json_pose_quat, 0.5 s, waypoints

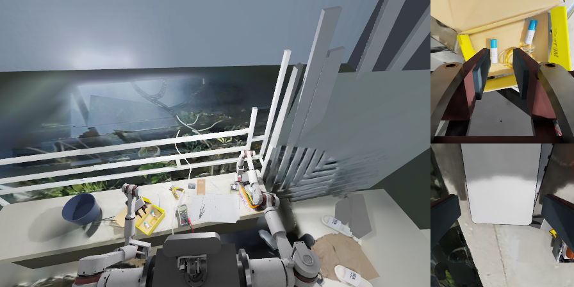R 735 -293 19, 9 0 -100, -100 5 -9, 78. L 421 377 131, 0 0 -100, 67 -74 0, 24. Camera -122 -50 1315, 69 -5 -72, -6 -100 0
{"right": {"position": [0.735, -0.293, 0.019], "rotation": [0.031, -0.689, 0.724, -0.030], "gripper": 0.078}, "left": {"position": [0.421, 0.377, 0.131], "rotation": [0.001, 0.933, 0.360, 0.002], "gripper": 0.024}}

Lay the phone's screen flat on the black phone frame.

{"right": {"position": [0.720, -0.288, 0.102], "rotation": [0.033, -0.690, 0.722, -0.031]}, "left": {"rotation": [0.000, 0.933, 0.360, 0.002], "gripper": 0.025}}
